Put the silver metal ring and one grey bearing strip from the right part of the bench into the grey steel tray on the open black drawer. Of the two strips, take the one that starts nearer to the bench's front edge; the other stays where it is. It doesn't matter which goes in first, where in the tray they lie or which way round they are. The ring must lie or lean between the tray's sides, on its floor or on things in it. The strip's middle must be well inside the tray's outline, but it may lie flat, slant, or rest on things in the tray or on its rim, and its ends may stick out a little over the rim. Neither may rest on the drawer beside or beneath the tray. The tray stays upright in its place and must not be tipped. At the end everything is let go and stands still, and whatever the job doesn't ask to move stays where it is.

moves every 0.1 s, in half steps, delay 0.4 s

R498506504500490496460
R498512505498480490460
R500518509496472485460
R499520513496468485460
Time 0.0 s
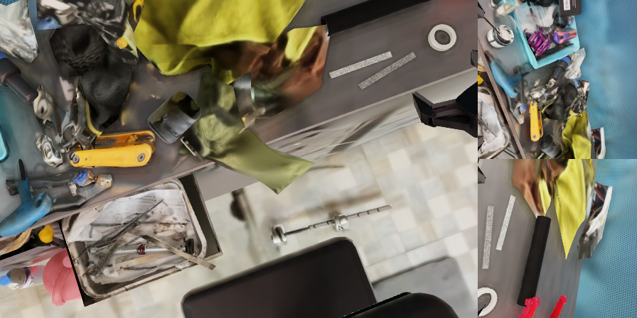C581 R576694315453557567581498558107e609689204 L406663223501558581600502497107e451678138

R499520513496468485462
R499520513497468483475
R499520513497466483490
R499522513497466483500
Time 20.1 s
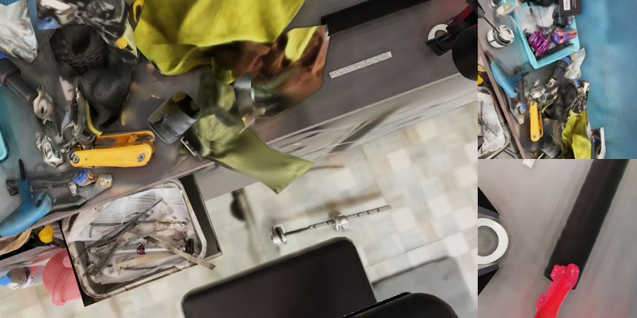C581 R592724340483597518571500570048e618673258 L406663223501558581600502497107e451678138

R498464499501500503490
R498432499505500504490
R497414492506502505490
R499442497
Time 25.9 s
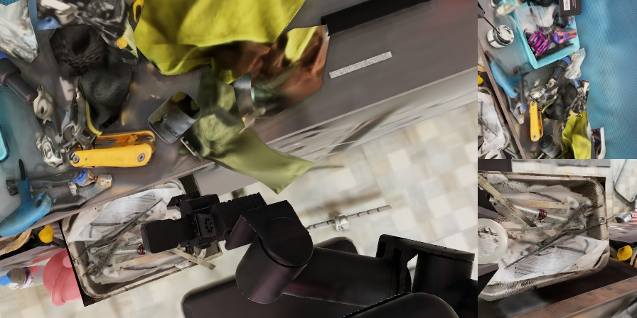C581 R469743256447585501478486597048e573693228 L406663223501558581600502497107e451678138

R482532505
R488522508
R492510503502500501514
R497500503502500501513
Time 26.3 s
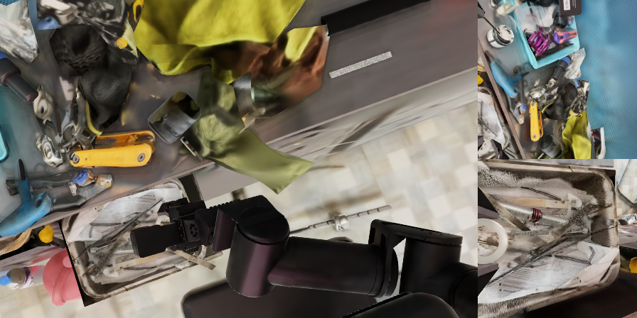C581 R463754255448586500477486596048e569692234 L406663223501558581600502497107e451678138

R496498500500500500512
hold
hold
hold
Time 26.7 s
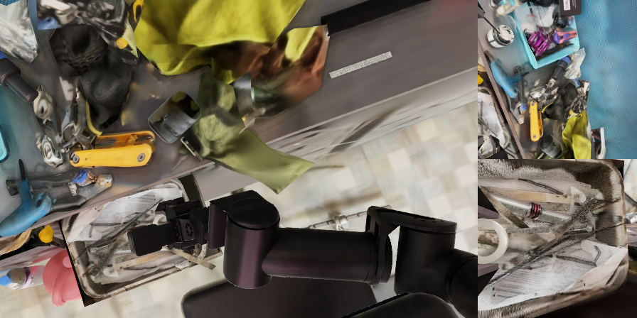C581 R461759255448586501477485596053e567690238 L406663223501558581600502497107e451678138

hold
R507478499
R513458499499500502500
R519434502499500506500
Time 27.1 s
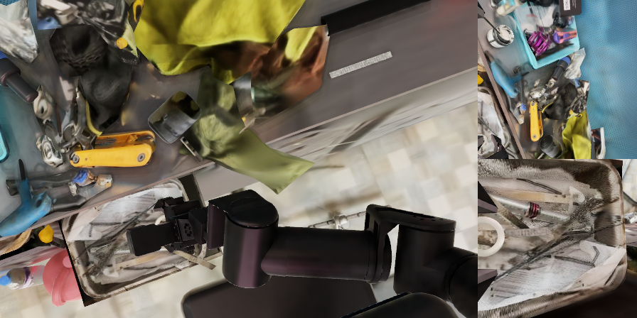C581 R461758255448586501477485596060e567690239 L406663223501558581600502497107e451678138

R528422502498502505500
R527414499
R526414501498502504500e525492533
R523412502499502506500e521490536
R526412505
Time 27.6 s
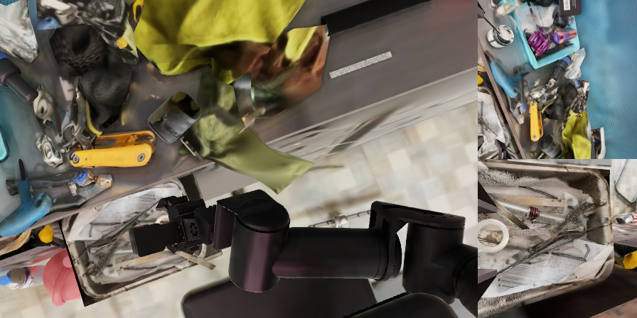C581 R464749255447585501478486596060e571690240 L406663223501558581600502497107e451678138

R515448500
R504482502
R504502502
hold
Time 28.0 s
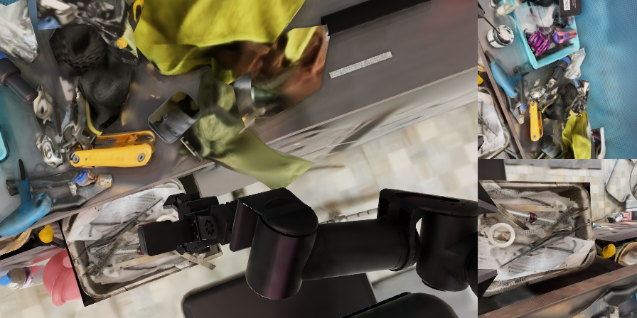C581 R470731255445584500480487597060e575689245 L406663223501558581600502497107e451678138

hold
hold
hold
hold
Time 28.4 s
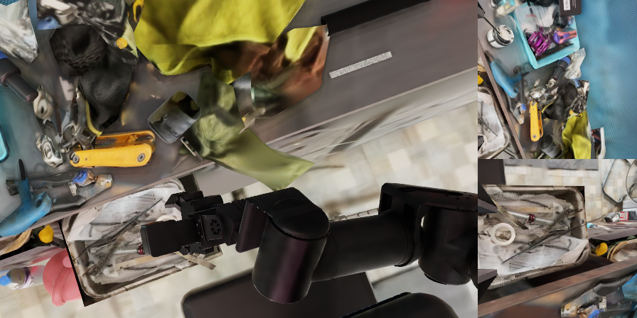C581 R471727255444583500480486597060e576688247 L406663223501558581600502497107e451678138

hold
hold
hold
hold
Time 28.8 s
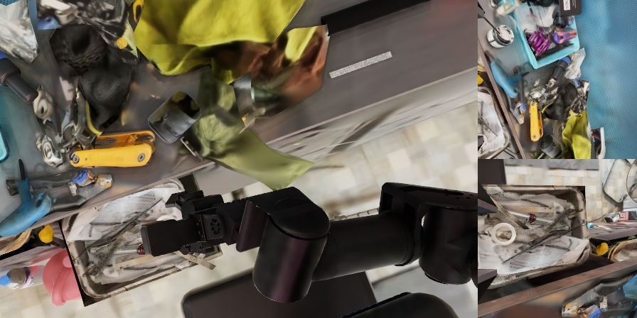C581 R471727255444583500480486597060e576688247 L406663223501558581600502497107e451678138

hold
hold
hold
hold
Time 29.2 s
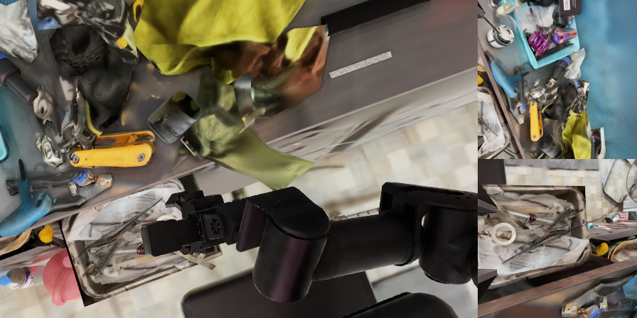C581 R471727255444583500480486597060e576688247 L406663223501558581600502497107e451678138

done
